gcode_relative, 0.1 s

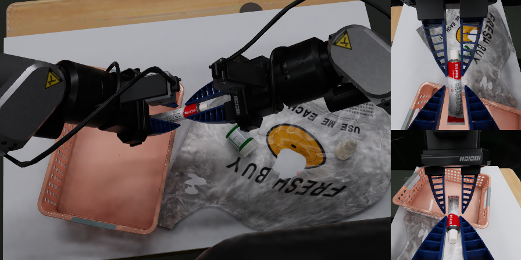R 393 3 160, 0 84 -55, 100 0 0, 20. L 393 45 143, 0 -67 -74, -100 0 0, 32. Camera 127 33 920, 29 -3 -96, -11 -99 0

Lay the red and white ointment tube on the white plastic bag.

T1 G91 G1 X-2.8 Y-6.8 Z-1.6 A1.0 B0.0 C-3.0 S15.7
T2 G91 G1 X-2.4 Y6.6 Z8.3 A0.0 B0.0 C0.0 S46.1
